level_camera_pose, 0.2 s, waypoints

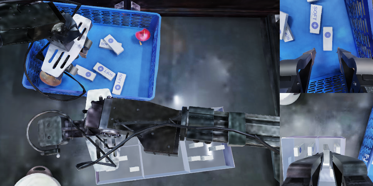R -61 603 56, -19 98 -2, -13 0 99, 7. L -128 659 244, 1 100 0, -44 1 -90, 39. Camera 729, 4 97 24, 100 -4 0
R485651264481598498487500599007 L468665311501600500456501410039

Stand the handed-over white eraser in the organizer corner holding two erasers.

R485650264480598498488500599000 L468665311500600500456500410040
